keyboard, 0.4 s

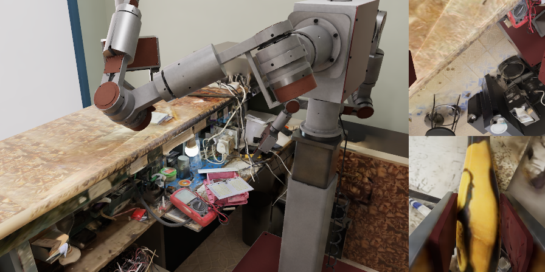R 234 791 1504, -49 87 10, 19 0 98, 25. L -198 326 1006, 4 100 -4, 97 -3 26, 84. Camera 824, 0 42 91, 100 0 0

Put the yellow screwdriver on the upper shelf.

R> d10 r6 w5 k2 q2 l1 x25
